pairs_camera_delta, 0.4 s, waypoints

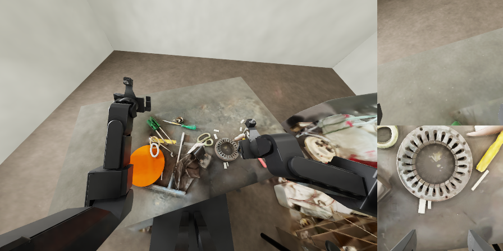R 236 106 449, -4 33 94, 100 -7 6, 43. L -251 -133 522, -10 -49 86, 99 7 15, 99. Base. Camera 604, 0 -50 -87

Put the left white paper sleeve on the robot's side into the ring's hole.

R: position x=-43 y=+90 z=+70 rotation rx=-10.3 ry=+5.5 rz=+9.0 grip=+1 | L: position x=+0 y=+0 z=+0 rotation rx=-0.1 ry=-0.1 rz=+0.0 grip=-1 | base forward=+0 left=+0 turn_left=+0.0
